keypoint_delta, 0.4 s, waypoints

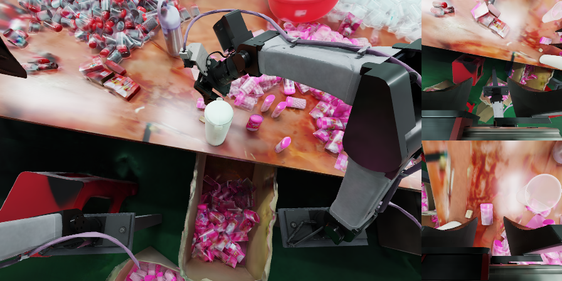R 0 500 341, -62 77 14, 22 0 98, 65. L -361 248 215, 1 88 48, 100 -1 0, 87. Camera 558, 1 94 34, 100 -1 0

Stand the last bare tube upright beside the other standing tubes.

R499503500500499491499500500 L500500500500500500500500500
